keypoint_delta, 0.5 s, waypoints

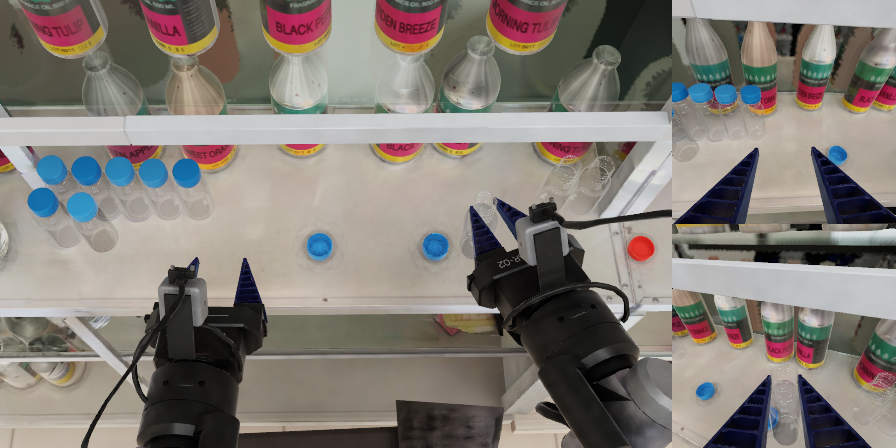R 166 848 364, -36 28 89, 93 1 37, 27. L -130 884 311, 6 32 95, 100 -7 -4, 54. Camera 1013, 0 93 38, 100 0 0

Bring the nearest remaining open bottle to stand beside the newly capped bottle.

R427463496475515467418514457 L553460507620492411633506497
